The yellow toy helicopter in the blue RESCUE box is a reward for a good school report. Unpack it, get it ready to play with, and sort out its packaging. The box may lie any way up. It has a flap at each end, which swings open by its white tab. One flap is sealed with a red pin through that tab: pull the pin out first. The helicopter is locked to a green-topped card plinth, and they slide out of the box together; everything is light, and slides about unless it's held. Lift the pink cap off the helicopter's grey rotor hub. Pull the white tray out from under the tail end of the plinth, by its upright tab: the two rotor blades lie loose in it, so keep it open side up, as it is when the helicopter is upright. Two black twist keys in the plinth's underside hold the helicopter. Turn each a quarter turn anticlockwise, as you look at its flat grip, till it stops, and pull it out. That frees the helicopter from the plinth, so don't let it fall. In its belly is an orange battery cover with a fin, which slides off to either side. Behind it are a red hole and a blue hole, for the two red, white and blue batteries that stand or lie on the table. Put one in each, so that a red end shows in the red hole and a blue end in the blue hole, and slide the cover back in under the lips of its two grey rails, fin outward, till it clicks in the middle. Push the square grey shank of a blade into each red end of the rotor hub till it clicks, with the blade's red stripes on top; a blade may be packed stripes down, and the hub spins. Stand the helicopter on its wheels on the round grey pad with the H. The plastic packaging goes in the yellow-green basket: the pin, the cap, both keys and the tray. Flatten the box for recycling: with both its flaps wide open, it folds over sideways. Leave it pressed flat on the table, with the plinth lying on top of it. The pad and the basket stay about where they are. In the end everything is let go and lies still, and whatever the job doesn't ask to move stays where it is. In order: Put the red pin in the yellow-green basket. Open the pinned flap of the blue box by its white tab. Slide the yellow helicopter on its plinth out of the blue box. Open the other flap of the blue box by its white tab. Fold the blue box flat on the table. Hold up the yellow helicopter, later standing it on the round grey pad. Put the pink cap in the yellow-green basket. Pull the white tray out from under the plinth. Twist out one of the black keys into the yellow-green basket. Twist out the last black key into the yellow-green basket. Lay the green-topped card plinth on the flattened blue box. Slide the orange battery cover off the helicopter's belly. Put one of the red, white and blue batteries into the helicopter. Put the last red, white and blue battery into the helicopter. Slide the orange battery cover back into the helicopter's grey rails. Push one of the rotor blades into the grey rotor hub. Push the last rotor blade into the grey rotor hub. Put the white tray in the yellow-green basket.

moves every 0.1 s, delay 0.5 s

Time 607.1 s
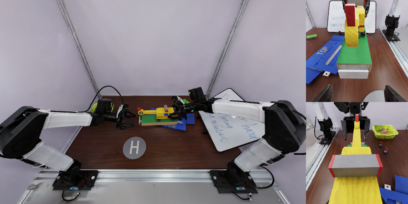C539 R519607362407537495496503600044 L468618362597525502504494400073

L509496508502498499500
L503495508502498499500
L502494507502498499500
L502496506501498499460
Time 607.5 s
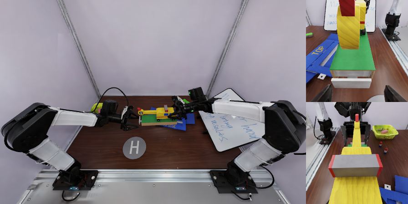C539 R519607362407537495496503600044 L474622362596526500502492400073

L501496506501498499460
L501496505501498499460
L501497504501499499460
L501497504501499499460
